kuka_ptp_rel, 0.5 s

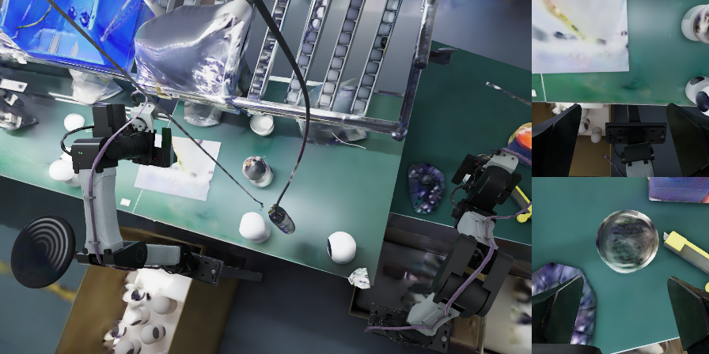R joints -15 112 55 22 1 0, 467 -471 160, 79 -23 -56, -27 -96 0, 87. L joints 12 85 110 -87 5 10, 272 391 438, 47 1 -88, 1 -100 -1, 87. Camera 54 -184 1259, 24 29 -92, 26 -94 -23

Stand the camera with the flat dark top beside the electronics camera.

R: PTP_REL {A1 -0.58, A2 5.46, A3 1.03, A4 4.50, A5 -0.50, A6 -0.35}
R: GRIP(87.0)
